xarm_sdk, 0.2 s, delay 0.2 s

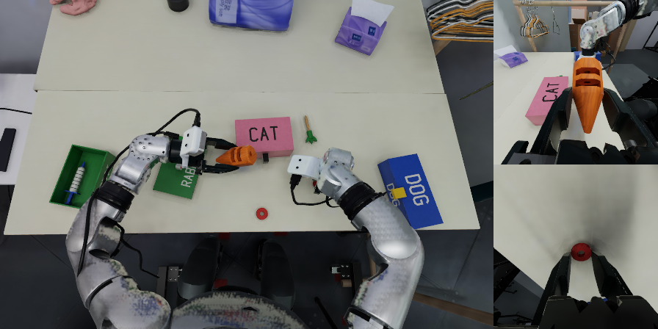R 327 -149 13, -2 -11 -99, 99 -15 0, 29. L 313 77 137, 14 -97 -19, -99 -15 3, 40. Camera 146 34 691, 27 2 -96, 19 -98 3
right.set_servo_cartesian([327.5, -149.2, 13.1, -179.9, 6.5, 81.2])
right.set_gripper_position(299)
left.set_servo_cartesian([313.4, 77.1, 136.9, 171.7, -78.8, -73.5])
left.set_gripper_position(415)

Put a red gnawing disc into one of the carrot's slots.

right.set_servo_cartesian([325.7, -148.6, 29.7, -179.7, 6.5, 81.8])
right.set_gripper_position(0)
left.set_servo_cartesian([313.2, 77.0, 136.7, 171.7, -78.7, -73.6])
left.set_gripper_position(0)
